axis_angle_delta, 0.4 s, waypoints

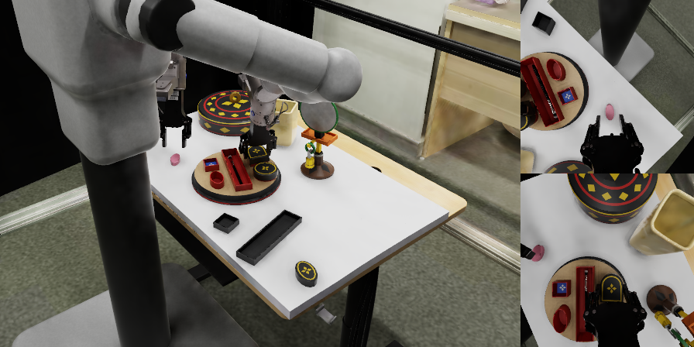R 376 25 51, 15 32 -93, 92 -40 1, 53. L 227 187 59, -24 -24 -94, -72 69 1, 44. Camera -359 -932 783, 51 66 -55, 79 -61 0

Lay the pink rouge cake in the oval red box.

right position: 0.0 -0.1 -0.2; rotation: -0.84 -0.32 -0.44 0.3; gripper: 1.6
left position: 0.0 0.0 0.0; gripper: 4.3
